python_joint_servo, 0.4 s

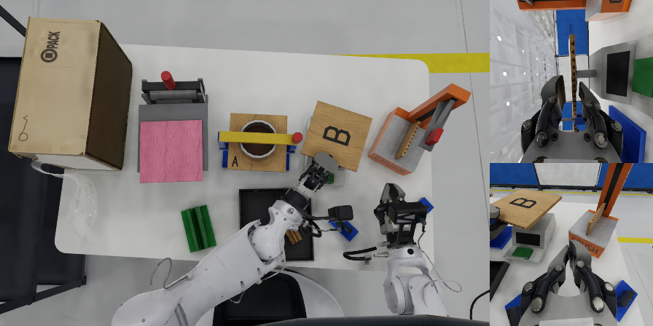R joints -93 -72 86 -89 -73 1 -19, 380 -308 103, 98 4 -20, 4 -100 -1, 0. L joints 40 -93 -14 -43 153 30 -19, 448 -162 118, 76 -65 -7, -6 3 -100, 23. Camera 300 40 983, 17 0 -99, -3 -100 0
right.servo_j([-1.622, -1.264, 1.493, -1.548, -1.275, 0.020, -0.325])
right.gripper.move(0.000)
left.servo_j([0.697, -1.630, -0.247, -0.757, 2.670, 0.516, -0.339])
left.gripper.move(0.023)

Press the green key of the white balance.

right.servo_j([-1.588, -1.286, 1.423, -1.530, -1.277, -0.035, -0.319])
left.servo_j([0.770, -1.470, -0.228, -1.009, 2.697, 0.452, -0.414])
left.gripper.move(0.024)
